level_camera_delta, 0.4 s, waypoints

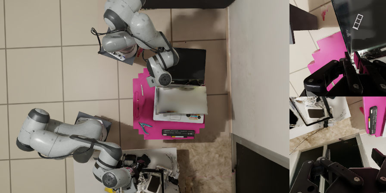R 20 1619 -429, 45 88 -14, 33 -2 94, 87. L 125 1910 124, -3 99 13, 93 8 -36, 16. Camera 2012, 2 100 -1, 100 -2 0

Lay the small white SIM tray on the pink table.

L554502560495529507500
